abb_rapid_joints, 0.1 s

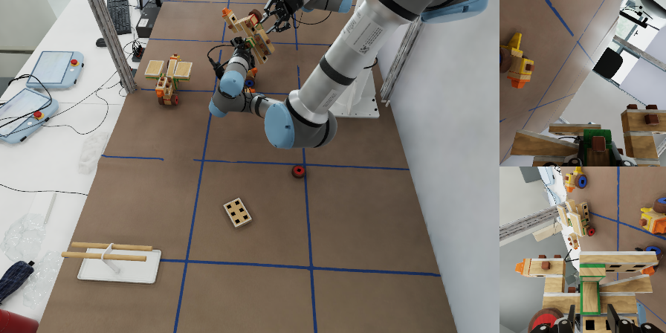R joints 8 -76 115 -26 52 -216, 372 -68 292, 71 61 -34, -55 18 -82, 45. L joints -38 -136 -56 -215 -124 -149, 446 6 259, -10 -99 -14, 55 -17 82, 32. Camera 385 1124 1007, 2 -57 -82, -100 -4 0
T_ROB_R: MoveAbsJ [8.0,-76.5,114.6,-25.7,51.5,-216.1], vmax, fine, tool0;
T_ROB_R: g_MoveTo 44.8;
T_ROB_L: MoveAbsJ [-38.3,-136.3,-55.9,-215.2,-124.0,-149.2], vmax, fine, tool0;
T_ROB_L: g_MoveTo 31.8;

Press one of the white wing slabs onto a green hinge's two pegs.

T_ROB_R: MoveAbsJ [10.4,-72.7,110.7,-26.1,53.8,-215.2], vmax, fine, tool0;
T_ROB_R: g_MoveTo 45.3;
T_ROB_L: g_MoveTo 0.0;
